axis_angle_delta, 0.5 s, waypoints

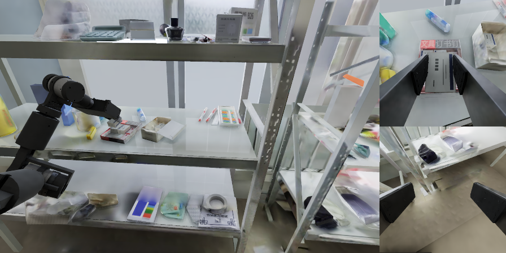R 628 -387 -221, 76 0 -65, -1 -100 -2, 86. L 605 688 102, 69 14 -71, 20 -98 -1, 33. Base. Head 30 29. Camera 130 33 464, 77 43 -48, 49 -87 1

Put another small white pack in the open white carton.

right position: 0.0 0.0 0.0; rotation: 0.63 -0.67 -0.39 0.1
left position: 9.3 -13.7 -0.7; rotation: -0.01 0.19 -0.98 6.9; gripper: 2.6
base: 0.0 0.0 -0.1
head: -0.1 -0.1
